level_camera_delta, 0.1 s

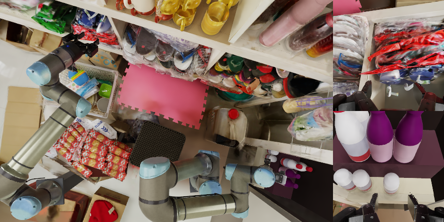R 580 1015 -257, 51 85 -13, -25 0 -97, 51. L -318 844 395, 37 57 73, -89 0 45, 71. Camera 1202, 4 100 7, 100 -4 0

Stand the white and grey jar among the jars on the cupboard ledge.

R491490502500500500499 L500500500500500500501
